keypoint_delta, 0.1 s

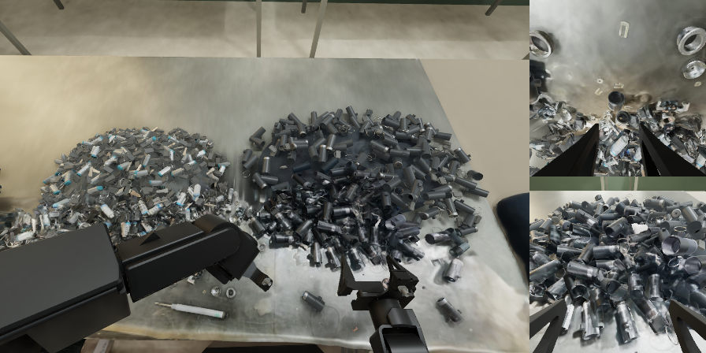R 238 549 80, -1 38 93, 100 0 1, 99. L -81 584 104, -26 95 20, -59 1 -81, 39. Camera 646, 2 89 46, 100 -2 0

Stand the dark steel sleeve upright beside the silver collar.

L501508503495499497501500503
